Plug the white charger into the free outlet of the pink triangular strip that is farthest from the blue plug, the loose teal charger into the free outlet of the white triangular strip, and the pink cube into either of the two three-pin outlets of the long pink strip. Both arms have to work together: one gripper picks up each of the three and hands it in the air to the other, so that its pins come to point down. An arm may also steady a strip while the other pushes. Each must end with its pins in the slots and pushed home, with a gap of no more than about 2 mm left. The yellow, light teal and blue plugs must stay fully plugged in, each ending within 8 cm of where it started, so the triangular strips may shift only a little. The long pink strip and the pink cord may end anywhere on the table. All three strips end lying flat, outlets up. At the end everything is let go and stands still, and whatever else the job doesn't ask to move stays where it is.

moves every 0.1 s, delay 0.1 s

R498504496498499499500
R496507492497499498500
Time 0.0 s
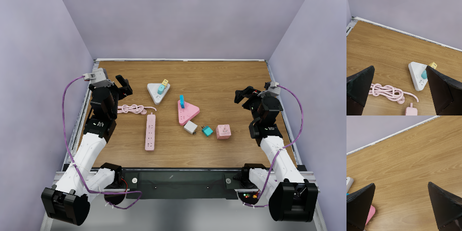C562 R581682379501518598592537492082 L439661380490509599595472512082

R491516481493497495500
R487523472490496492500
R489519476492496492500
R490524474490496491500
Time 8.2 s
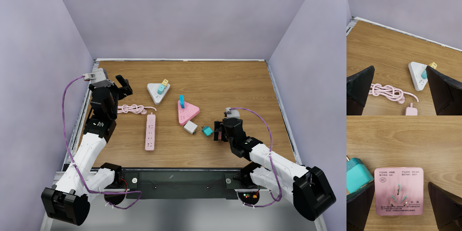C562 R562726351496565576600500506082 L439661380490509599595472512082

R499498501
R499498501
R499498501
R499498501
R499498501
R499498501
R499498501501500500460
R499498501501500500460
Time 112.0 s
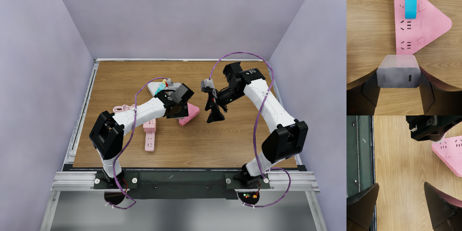C562 R533683349423562484502527596070 L505709367513584553598482503052

L502512513502498497490
L501512511502498498490
L500514508
L499515505
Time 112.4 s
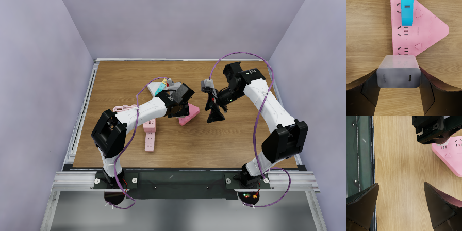C562 R533683349423562484502527596070 L507711369515583554598481503052

L498515504
L498515503
L498514503
L498512503
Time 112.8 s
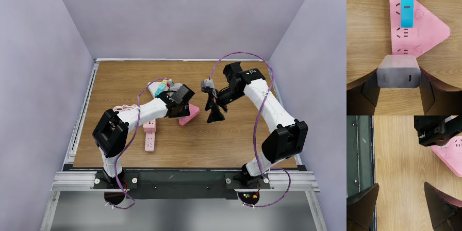C562 R533683349423562484502527596070 L507713370514583554598480504052

L498511503
L497509503
L497509502
L496509502
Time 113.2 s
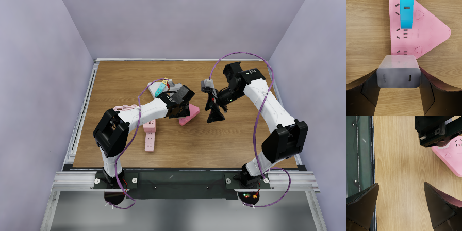C562 R533683349423562484502527596070 L508714370515582555598480504052

L496509502
L496508502
L496508502
L496508502
L496508502
L496508502
L496507502
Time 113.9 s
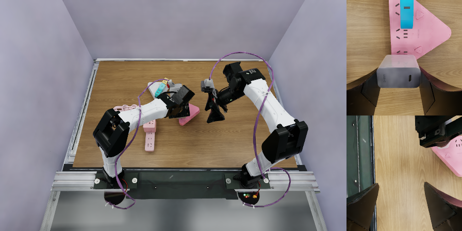C562 R533683349423562484502527596070 L508715370515582555598480504052

L498504502
L500501502
hold
hold
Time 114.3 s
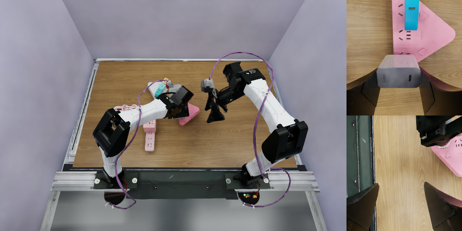C562 R533683349423562484502527596070 L507716370514582555598480505052

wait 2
L500500500
L501500501
hold
L502499502501500499490
L502499502
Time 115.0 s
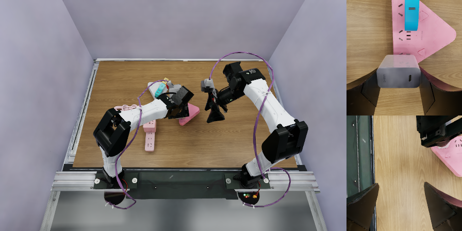C562 R533683349423562484502527596070 L507717370514583555598480505052

L502499502500500499490
L501502501
L500503500
L500504500499500501490
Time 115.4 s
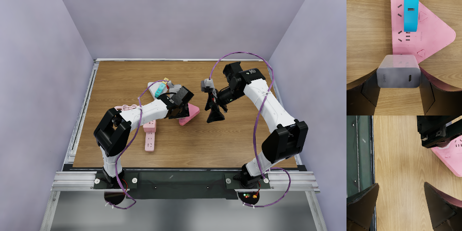C562 R533683349423562484502527596070 L507717371514582555598480505052

L500505500
L500505500
L500505499498500501490
L499505499
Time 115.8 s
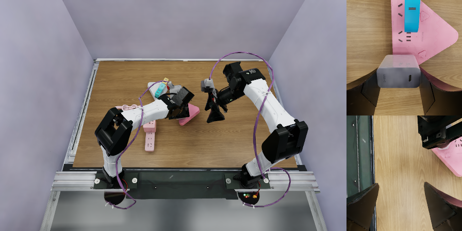C562 R533683349423562484502527596070 L507719371514583554598481505052

L499506499498500502490
L499506499
L499506499
L499506498498501502490
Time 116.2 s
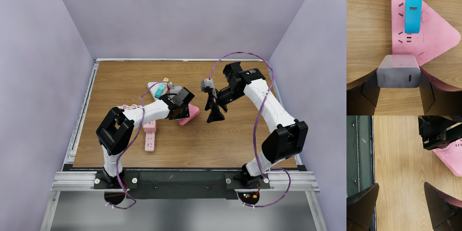C562 R533683349423562484502527596070 L507720371513583554598481505052

L498507497497501502490
L498509497497501502490
L500500500500500500490
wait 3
L500503500
L500505500501501499490
L499508498500502500490
L497510496499502501490
L495511493497502502490
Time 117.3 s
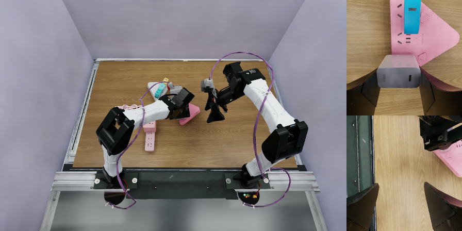C562 R533683349423562484502527596070 L508720372515582556598479505052

L493513490495502504490
L491515488494502505490
L490516488494502505490
L489518486493502506490
L488521484492502507490
L487522484492502507490
L486524482491503508490
L485526481490503508490
L485527480490503509490
L484529478489503509490
L483532477488503510490
L482533476488503510490
L481534475487503511490
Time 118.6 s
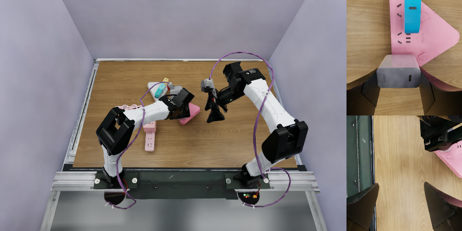C562 R533683349423562484502527596070 L509721372515581556598478505052

L480536474487503512490
L480534474487503512490
L479536473486504512490
L500500500500500500490
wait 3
L499501499499500500531
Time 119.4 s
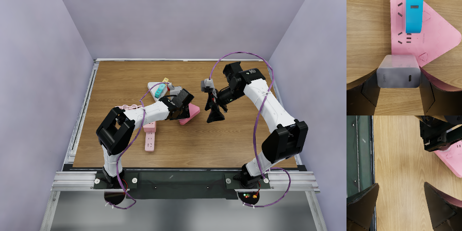C562 R533683349423562484502527596070 L508722372515582556598479505052

L499502499499500500531
L499501499500500500529
hold
L499501499
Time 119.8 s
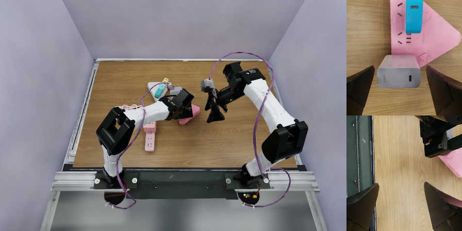C562 R533683349423562484502527596070 L508722372515581556598479505082

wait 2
L499495499
L498491498
L496481496
L494471494
L492456491
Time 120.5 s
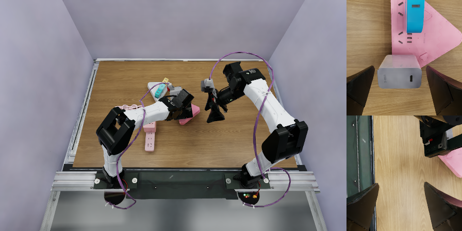C562 R533683349423562484502527596070 L508722371514582555598479505082

L493440489
L494431488
L493432485
L492447483
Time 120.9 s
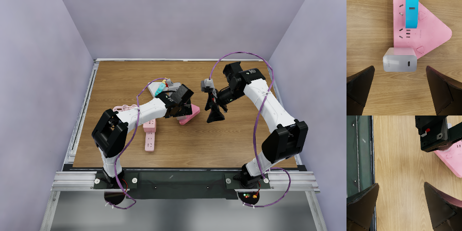C562 R533683349423562484502527596070 L507710371515581556598479505082

L492462482
L493476484
L495482488
L497482491
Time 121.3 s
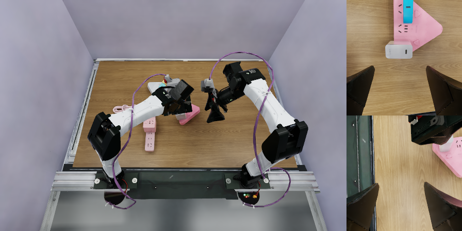C562 R533683349423562484502527596070 L505703368514582556598480506082

L499481493
L500480495
L500480495
L500480495
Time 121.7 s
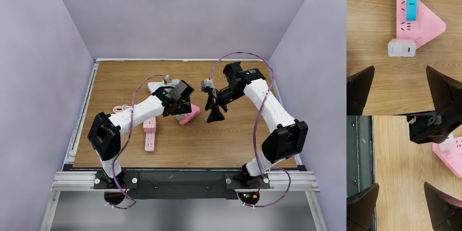C562 R533683349423562484502527596070 L505703367513583555598481506082

L500480495
L501480495
L501480495
L501480495
L501480496
L501480496
L500482496
L499485496
L499487496
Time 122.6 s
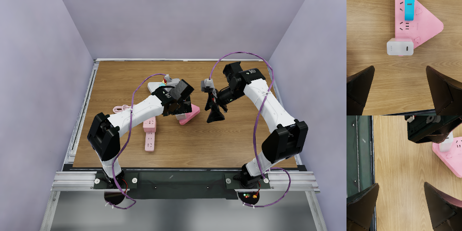C562 R533683349423562484502527596070 L505701367513582555598480506082

L499488496
L499488497
L499488497
L499488496
L499488497
L499488497
L500488496
L500488496
L499488497
L499488497
L499488497
L499488497
L499488497
L500488497
L500490498
L500491498
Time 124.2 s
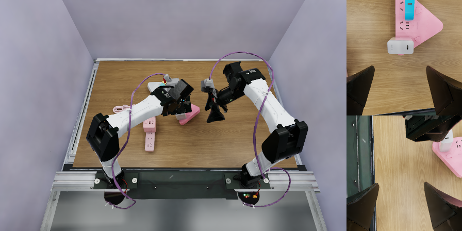C562 R533683349423562484502527596070 L505700367514582555598480506082

L501491498
L501491498
L501491498
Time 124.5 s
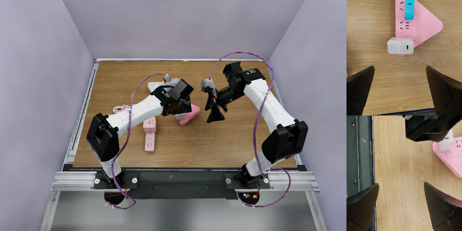C562 R533683349423562484502527596070 L505700367514582555598480506082

done
